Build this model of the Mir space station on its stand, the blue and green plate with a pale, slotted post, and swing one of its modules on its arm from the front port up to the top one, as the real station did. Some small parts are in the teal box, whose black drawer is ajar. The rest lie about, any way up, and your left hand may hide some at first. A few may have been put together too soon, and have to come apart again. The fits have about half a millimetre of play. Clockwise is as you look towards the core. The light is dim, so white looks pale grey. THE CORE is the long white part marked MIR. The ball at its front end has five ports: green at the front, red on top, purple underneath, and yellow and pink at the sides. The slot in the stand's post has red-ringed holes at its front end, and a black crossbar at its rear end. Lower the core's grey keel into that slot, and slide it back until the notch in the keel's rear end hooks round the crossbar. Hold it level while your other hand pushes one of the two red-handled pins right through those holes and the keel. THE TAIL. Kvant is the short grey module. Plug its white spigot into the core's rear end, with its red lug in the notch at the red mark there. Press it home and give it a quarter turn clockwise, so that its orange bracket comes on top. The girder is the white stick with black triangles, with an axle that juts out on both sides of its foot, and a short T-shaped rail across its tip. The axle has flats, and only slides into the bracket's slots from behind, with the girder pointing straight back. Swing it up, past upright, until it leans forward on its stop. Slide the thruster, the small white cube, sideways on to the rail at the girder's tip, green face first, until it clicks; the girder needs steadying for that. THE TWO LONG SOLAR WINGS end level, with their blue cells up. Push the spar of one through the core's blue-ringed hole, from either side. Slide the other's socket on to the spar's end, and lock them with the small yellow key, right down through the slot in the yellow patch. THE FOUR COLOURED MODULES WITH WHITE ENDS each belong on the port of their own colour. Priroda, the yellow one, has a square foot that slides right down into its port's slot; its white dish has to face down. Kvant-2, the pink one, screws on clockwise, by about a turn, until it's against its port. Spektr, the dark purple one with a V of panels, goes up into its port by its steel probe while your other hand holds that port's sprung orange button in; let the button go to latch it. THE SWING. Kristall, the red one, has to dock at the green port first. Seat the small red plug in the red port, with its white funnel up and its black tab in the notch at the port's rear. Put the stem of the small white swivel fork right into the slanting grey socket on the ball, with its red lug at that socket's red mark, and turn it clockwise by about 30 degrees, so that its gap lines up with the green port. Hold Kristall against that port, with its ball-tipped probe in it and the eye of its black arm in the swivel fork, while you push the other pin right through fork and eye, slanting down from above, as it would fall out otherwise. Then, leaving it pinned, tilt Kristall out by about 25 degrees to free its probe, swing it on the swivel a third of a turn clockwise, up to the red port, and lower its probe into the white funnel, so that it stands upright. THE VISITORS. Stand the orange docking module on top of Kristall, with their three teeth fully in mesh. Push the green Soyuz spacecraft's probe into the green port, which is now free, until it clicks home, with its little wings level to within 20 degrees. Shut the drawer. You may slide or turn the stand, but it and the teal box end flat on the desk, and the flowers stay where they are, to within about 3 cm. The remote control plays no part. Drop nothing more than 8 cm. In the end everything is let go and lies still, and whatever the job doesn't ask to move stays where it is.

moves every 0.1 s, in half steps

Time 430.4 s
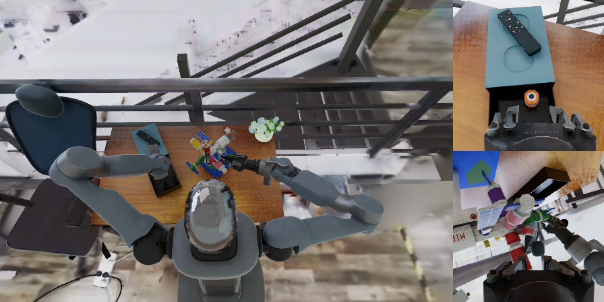C561 R493780393407520532463466414022e628738313 L414819407480587546593503537051e381683336

L494524513
L493518511502498500500e468546498
L495514511504498498500e459552491
L495514505
L497510508
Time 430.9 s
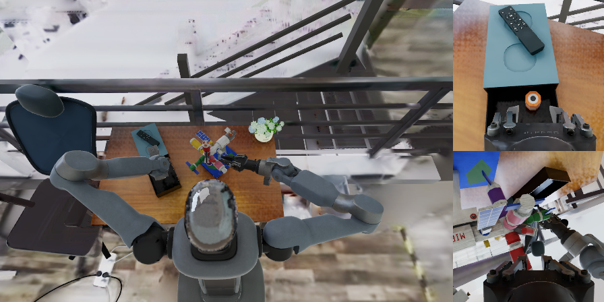C561 R493780393407520532463466414022e628738313 L412823409479586546592501538051e376692337

L497508510500498500500e478536495
L497508508e473542493
L497510506502496498500
L498508504
L498504502
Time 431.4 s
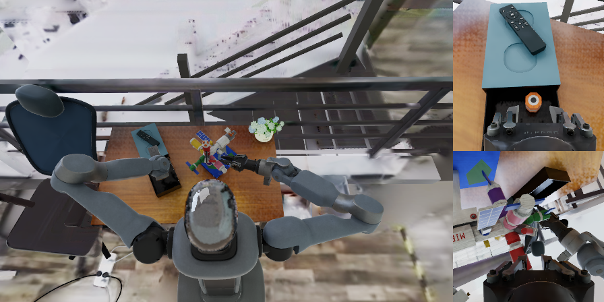C561 R493780393407520532463466414022e628738313 L412825410479586547592501540051e373697337

Le491512495
Le491512495
hold
hold
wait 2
L497514510
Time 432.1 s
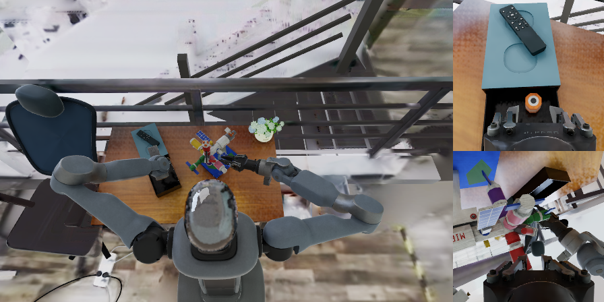C561 R493780393407520532463466414022e628738313 L412826411479586547592501540051e372699336

L494524515
L494526515
L496520514e493530505
L499512510e488530499
L497510506
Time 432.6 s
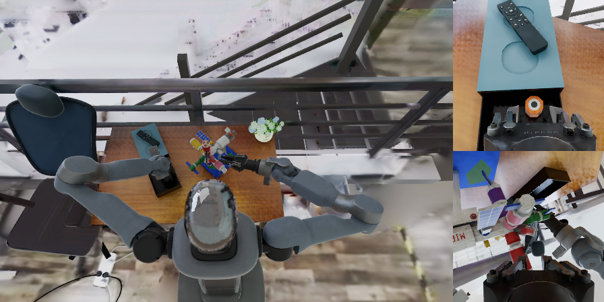C561 R493780393407520532463466414022e628738313 L410831413479586547592501540051e371704338

L499510506
L499510506
L501510508
L501508510e494520499
L499508508e492524497
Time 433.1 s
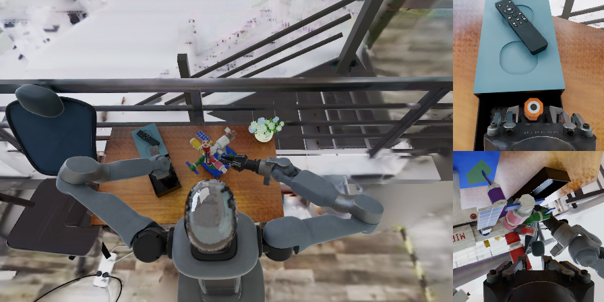C561 R493780393407520532463466414022e628738313 L410833415479586547592501540051e371706339

L498508504
L500504502498500500460
L502500502498500500460
L502498502500500500460
L502498500500500500471
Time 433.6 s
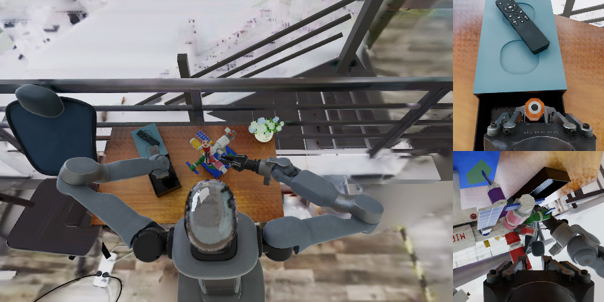C561 R493780393407520532463466414022e628738314 L410834415479586546592501540030e370707338

L502500500500500500471
L502500500500500500471
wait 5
R492470535494508503500 L500466500
R486438571485518508500 L500434500
R482418588485520510500 L502416504
R484422587485518508500 L504418502
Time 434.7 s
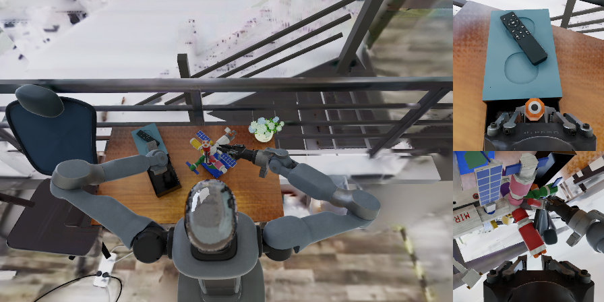C561 R490769407411519540455454423022e626739320 L409822415478586545591502540030e368703333

R486420589485520508500 L506418501502504500490e474496451
R486420589485520508500 L508416501502508500490e470504448
R484420587483520510500e471520555 L514426500502520498490
R486420589483520510500e467520559 L518432500502532498490
R465446540483520510500 L519442496502536498490
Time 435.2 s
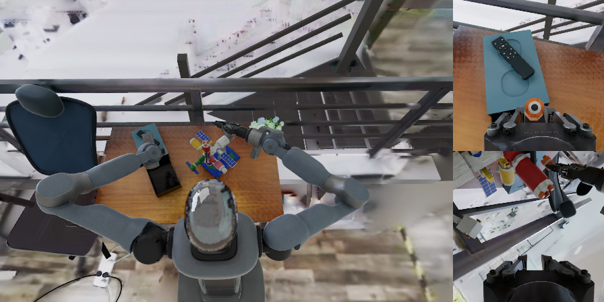C561 R486750428418520554447439442022e619742332 L412803415486586549597502524030e362703320

R446470496483522510500 L517446494502536500490
R449486470489510507500 L511466495500522500490
R474492479 L512464497500522500490
R498496500 L517454494500532500490
L516442498502536498490
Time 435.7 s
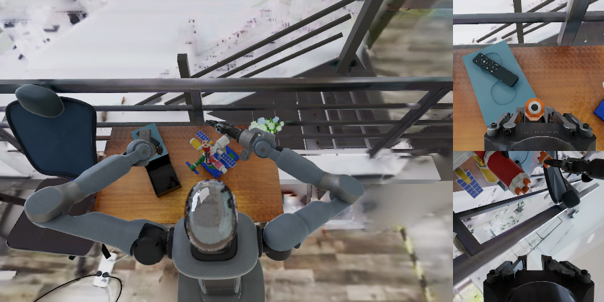C561 R480748426421521558445433450022e616744337 L416793413500586550600502496030e358702309

L518440498502536498490
L514438500502536498490e526402467
L512442497502536500490
L498436496502534504490e556370470
L504438496502534502490e551400476
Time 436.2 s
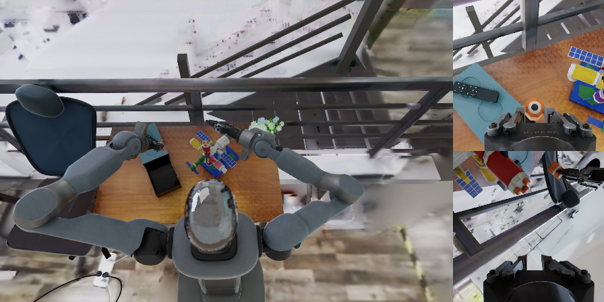C561 R479747426421520558445433450022e616744337 L422778412518586548592502462029e365684302

L518454500502534502490
L534470500500534502490
L549478498500536500490e530464518
L553478498500538500490e540452523
L547482497500536502490
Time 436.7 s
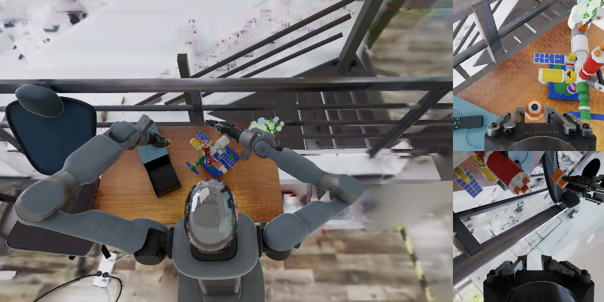C561 R479747426421520558445433450022e616744337 L433770411533586540574503433029e373672305

L548482500500536500490
L552480500500536500490e545460531
L550478500502536500490e555452533
L546480499502536502490
L545484497500536502490
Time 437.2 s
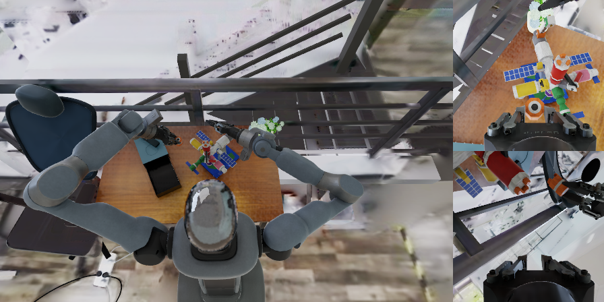C561 R479747426421520558445433450022e616744337 L447765410544586527547503412029e383665313

L550480500500536500490
L550480500500536500490
L550480502500536502490
L552478502502536502490
L552478502502536500490
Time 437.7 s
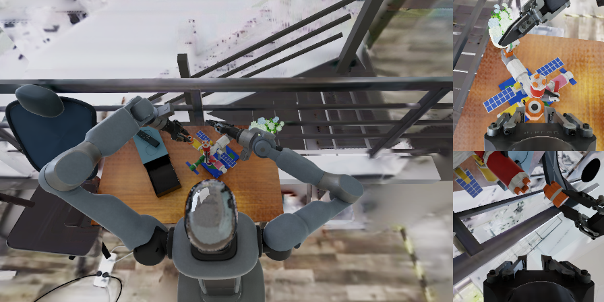C561 R479747426421520558445433450022e616744337 L461760409550586511515504401029e391663323

L550480500500536500490
L550480500500536500490
L552478502502538500490
L548484502502534500490
L540488503500528502490
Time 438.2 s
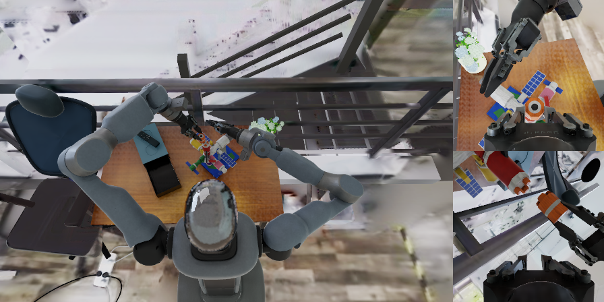C561 R479747426421520558445433450022e616744337 L474756408551586494483504402029e399664334

L530492501500522502490
L516504504502512500490e505514523
L504516504e492514513
L500520502
L500516498
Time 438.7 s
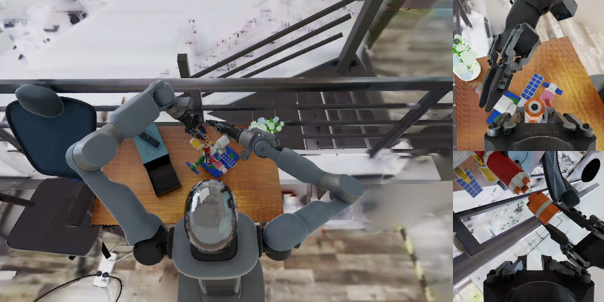C561 R479747426421520558445433450022e616744337 L478757408550586491475505403029e402666339

L498514498
L498514498
L498514498498502500490
L498514500
L496510502
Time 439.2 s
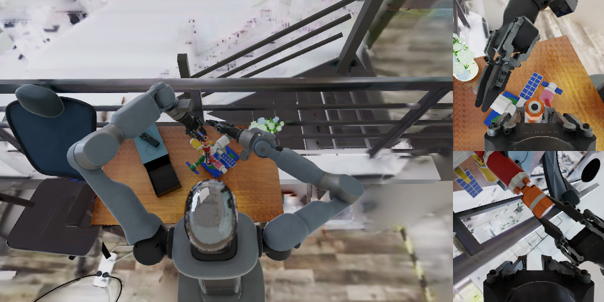C561 R479747426421520558445433450022e616744337 L478761408550586490474504403029e402667340

L498504500
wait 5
L496502502
L494502503
L496500504
L496500504
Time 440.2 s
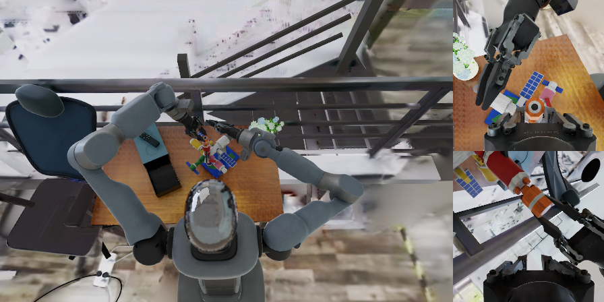C561 R479747426421520558445433450022e616744337 L478761408550586490474504403029e402667340

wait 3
L498502500498498500490
L498504500500496500490
L500504500
L500504498
L500504500
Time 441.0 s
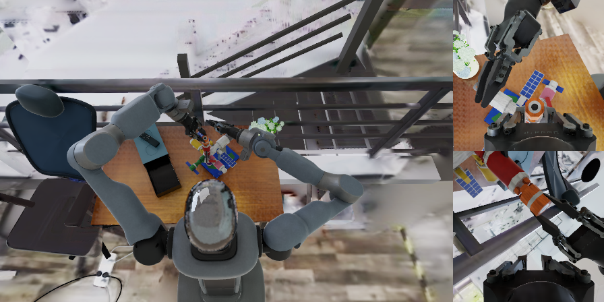C561 R479747426421520558445433450022e616744337 L477762409550586491476504403030e402667340

L500506500
L500508500
L500508500
L500508500
L500508500
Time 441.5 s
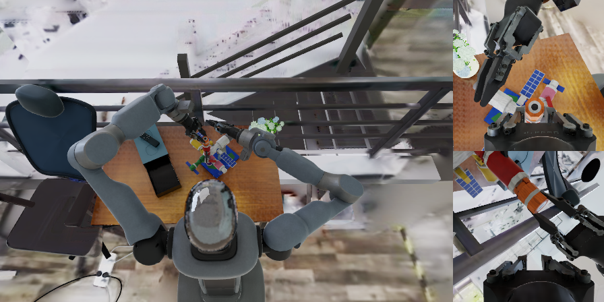C561 R479747426421520558445433450022e616744337 L477764409550586491476504403030e402668341

L500508500
L500506500
L498506500
L500500500
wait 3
L500500500500500500514
L500500500500500500511
L500500500500500500510
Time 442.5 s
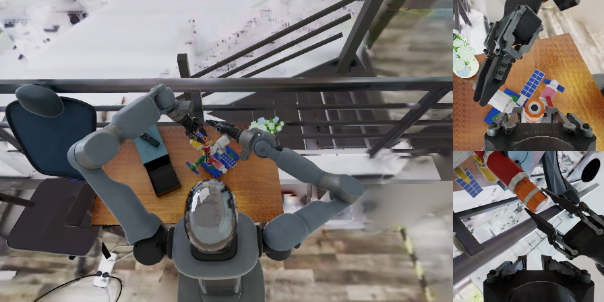C561 R479747426421520558445433450022e616744337 L477764409550586491476504403039e401668341

hold
hold
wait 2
L486478502
L471454505
L452466500506490497460
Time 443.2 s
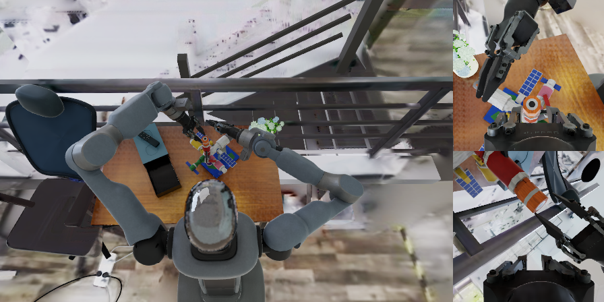C561 R479747426421520558445433450022e616744337 L475760408550586490475503403040e401667339

L441494489513482495460
L439524469511480493471
L450534462511482493492
L448542460509480493500
L473524473504488496500e449524456
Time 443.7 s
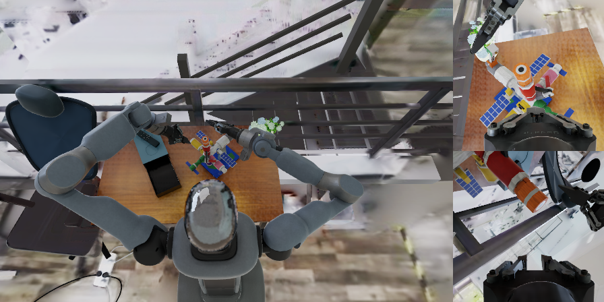C561 R479747426421520558445433450022e616744337 L459765404554583510495515401000e381670320

L473522473504490496500e449530454
L465526476511484493500
L450538464511478493500
L452538460511480493500
L454536462511482491500
